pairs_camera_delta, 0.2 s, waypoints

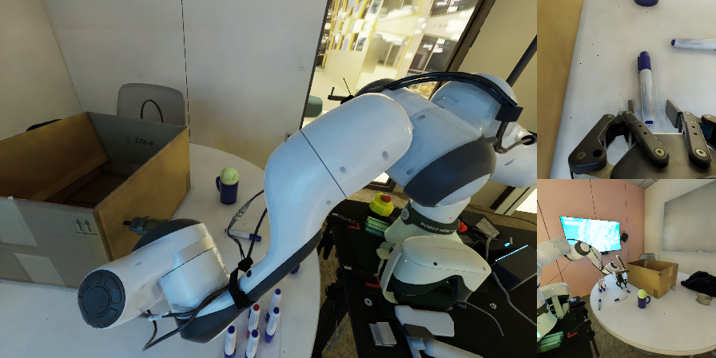R -215 226 601, 0 22 98, 98 18 -4, 52. Camera 553, 14 -84 -53

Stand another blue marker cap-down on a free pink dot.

position x=+0 y=-2 z=-1 rotation rx=-0.1 ry=+0.1 rz=+0.1 grip=-1
